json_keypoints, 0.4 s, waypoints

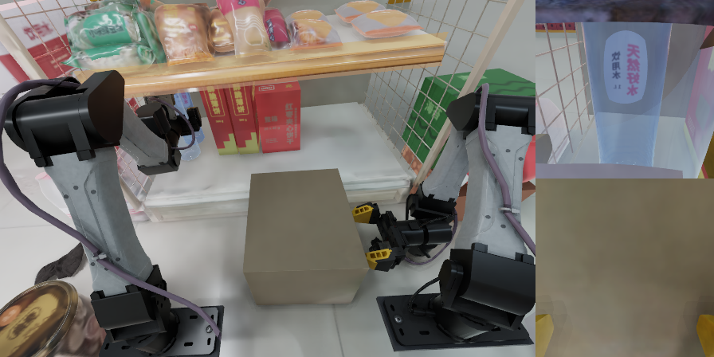R 180 -158 -8, 3 100 -5, -100 3 0, 93. L 551 321 161, 99 11 -1, 11 -99 0, 94. Camera -94 20 481, 71 5 -70, -3 -100 -9
{"right": {"points": [177.2, -277.4, -2.5, 237.0, -159.0, -8.5, 123.6, -156.1, -8.3]}, "left": {"points": [432.0, 307.3, 162.0, 557.6, 264.1, 161.1, 545.0, 377.1, 161.2]}}

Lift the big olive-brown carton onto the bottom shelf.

{"right": {"points": [177.1, -277.6, -2.7, 237.0, -159.3, -8.8, 123.3, -156.3, -8.6]}, "left": {"points": [329.3, 296.4, 164.5, 453.1, 248.9, 157.5, 443.2, 361.7, 144.4]}}
